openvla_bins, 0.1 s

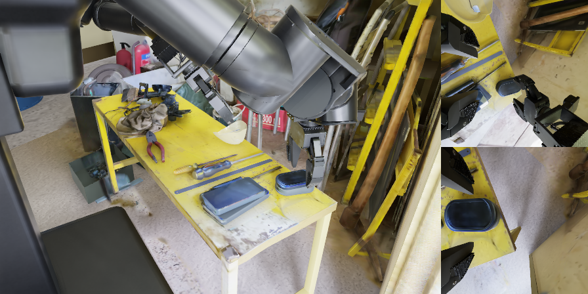R 205 84 857, 0 86 51, 19 50 -85, 82. L 30 -74 887, 63 76 17, -2 23 -97, 59. Camera 535, 0 -86 -51

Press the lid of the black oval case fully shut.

128 128 128 128 128 128 254 128 128 128 128 128 128 184
